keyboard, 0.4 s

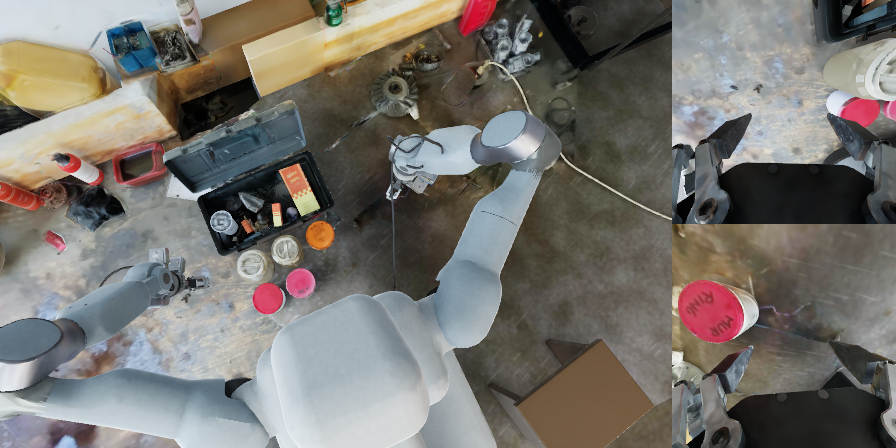R 208 1321 404, 0 100 -1, -49 -1 -87, 101. L -434 1239 60, 0 100 0, 99 0 16, 100. Camera 1476, 0 98 20, 100 0 0

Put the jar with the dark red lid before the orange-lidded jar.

R> d28 f5 w35 q4
